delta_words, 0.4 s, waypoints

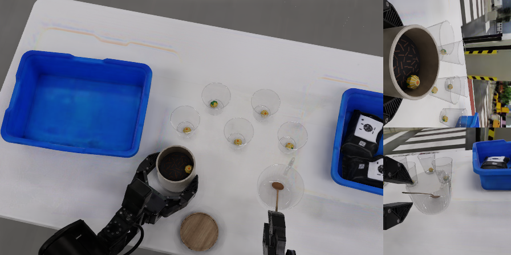R 166 1022 176, 8 64 77, -15 77 -62, 30. L -23 1110 324, 56 34 75, 80 0 -60, 89. Camera 1138, 0 94 35, 100 0 0

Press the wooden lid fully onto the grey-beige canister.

R left 20 up 15 near 20 tipaway 9 ccw 19 tipright 9 open 32 L right 1 away 1 tipaway 0 close 42
